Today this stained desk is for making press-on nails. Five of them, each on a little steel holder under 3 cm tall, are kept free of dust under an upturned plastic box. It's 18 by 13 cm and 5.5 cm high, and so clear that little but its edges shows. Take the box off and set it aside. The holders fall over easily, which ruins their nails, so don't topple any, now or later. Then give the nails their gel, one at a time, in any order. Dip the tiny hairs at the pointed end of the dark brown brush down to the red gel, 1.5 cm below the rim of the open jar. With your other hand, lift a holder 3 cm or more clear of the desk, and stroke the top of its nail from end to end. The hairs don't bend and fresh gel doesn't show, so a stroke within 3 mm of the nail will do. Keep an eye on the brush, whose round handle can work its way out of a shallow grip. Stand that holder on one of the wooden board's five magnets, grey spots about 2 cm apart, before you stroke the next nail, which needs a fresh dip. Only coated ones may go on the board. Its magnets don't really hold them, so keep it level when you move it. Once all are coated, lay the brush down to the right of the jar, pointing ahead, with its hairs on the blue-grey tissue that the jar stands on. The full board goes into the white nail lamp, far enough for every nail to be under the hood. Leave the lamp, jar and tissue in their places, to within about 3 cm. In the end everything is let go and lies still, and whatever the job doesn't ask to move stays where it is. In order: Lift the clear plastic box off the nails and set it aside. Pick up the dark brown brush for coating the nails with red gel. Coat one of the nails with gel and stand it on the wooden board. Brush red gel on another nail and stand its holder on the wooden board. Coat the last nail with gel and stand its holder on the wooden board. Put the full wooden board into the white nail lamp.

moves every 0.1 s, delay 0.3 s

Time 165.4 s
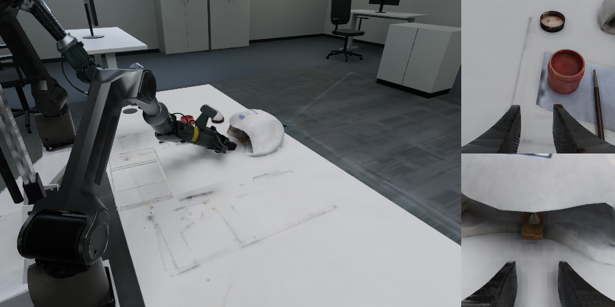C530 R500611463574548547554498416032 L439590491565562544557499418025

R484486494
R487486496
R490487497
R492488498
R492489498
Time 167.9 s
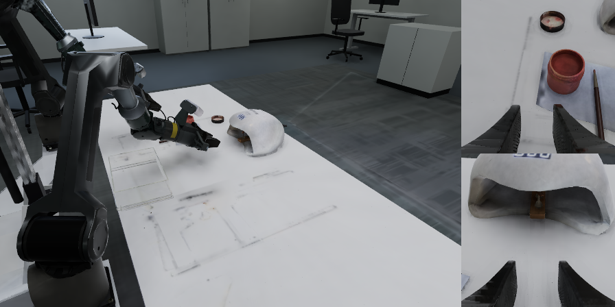C530 R488605457575546548554499416032 L439590491565562544557499418025

hold
hold
hold
hold
hold
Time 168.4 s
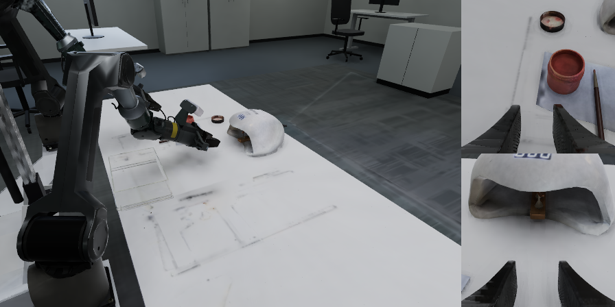C530 R488605457575546548554499416032 L439590491565562544557499418025

done
